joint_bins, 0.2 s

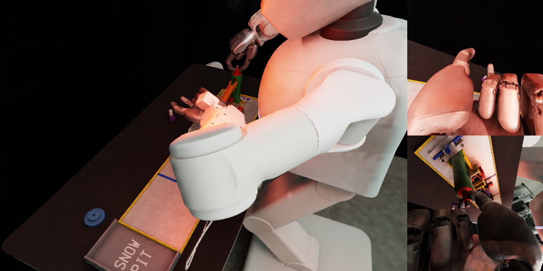R joints 123 -99 -44 116 -114 13 16, 339 -329 182, 0 15 -99, -99 -17 -3, 14, tips -49 -81 194, -46 -104 195, -28 -77 96, -8 -81 90, 9 -89 81. L joints 109 -55 -44 132 126 24 6, 419 60 264, 97 -17 19, -12 -96 -27, 47, tips -57 65 197, -55 122 198, -29 79 95, -10 81 92, 9 87 82. Camera 94 682 765, 27 -68 -68, -93 -36 0

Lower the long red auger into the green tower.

128 129 127 128 128 127 128 0 128 128 128 128 128 128 128 128 128 128 128 128 128 128 128 128 128 128 128 128 128 128 129 128 128 128 128 128 128 128 128 128 128 128 128 128 128 128
